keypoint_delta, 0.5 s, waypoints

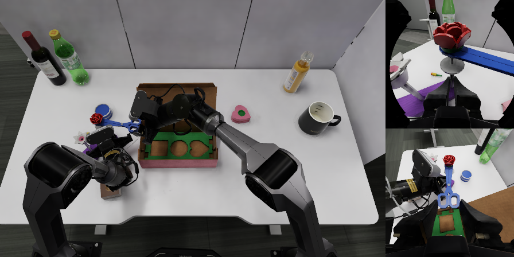R -159 703 369, -70 71 12, 17 1 99, 47. L -287 799 386, -40 44 81, 90 0 44, 8. Camera 853, 0 89 45, 100 0 0

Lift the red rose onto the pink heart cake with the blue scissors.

R501490499499498508497497496 L500500500495500498505500503
